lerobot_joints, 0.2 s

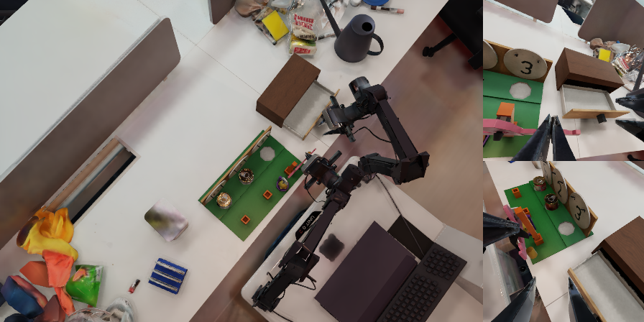R joints -28 68 59 -81 -50 -91, 220 -272 186, 36 66 -66, 88 -47 0, 35. L joints -84 117 90 -22 -61 -70, 200 -165 172, 89 -23 -39, -6 -91 41, 3. Camera 152 249 1498, 16 -18 -97, -76 -65 0
{"right_j1.pos": -28.2, "right_j2.pos": 67.6, "right_j3.pos": 59.5, "right_j4.pos": -81.2, "right_j5.pos": -49.7, "right_j6.pos": -91.5, "right_grip.pos": 40, "left_j1.pos": -84.3, "left_j2.pos": 116.5, "left_j3.pos": 89.7, "left_j4.pos": -21.5, "left_j5.pos": -61.3, "left_j6.pos": -69.9, "left_grip.pos": 4}

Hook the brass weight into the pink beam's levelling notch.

{"right_j1.pos": -28.2, "right_j2.pos": 67.6, "right_j3.pos": 59.5, "right_j4.pos": -81.2, "right_j5.pos": -49.7, "right_j6.pos": -91.5, "right_grip.pos": 40, "left_j1.pos": -84.4, "left_j2.pos": 118.5, "left_j3.pos": 90.9, "left_j4.pos": -22.2, "left_j5.pos": -60.9, "left_j6.pos": -69.6, "left_grip.pos": 0}
